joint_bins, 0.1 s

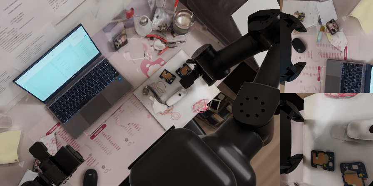R joints -56 -73 123 -113 -12 51 19, 185 -452 -7, -3 -24 -97, 100 -8 -1, 104. L joints -15 65 -45 -110 129 47 68, 290 279 96, 2 0 -100, 3 -100 0, 105. Camera 164 0 1205, 13 -12 -98, -70 -72 0

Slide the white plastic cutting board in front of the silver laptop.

129 131 127 125 126 129 127 255 128 128 128 128 128 128 128 254
